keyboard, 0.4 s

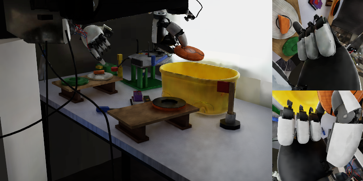R 168 213 1186, 46 62 -63, 36 -78 -50, 15, tips 34 94 73, 35 54 77, 22 77 10, 38 76 -3, 52 74 -17. L -151 305 1401, 0 100 1, 33 1 -94, 49, tips 31 -106 76, 32 -31 79, 21 -71 12, 36 -70 -1, 51 -70 -13. Camera 438, 0 30 95, 100 0 0

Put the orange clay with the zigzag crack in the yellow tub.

R> d19 f2 w23 q1 j1 x14 L> z5
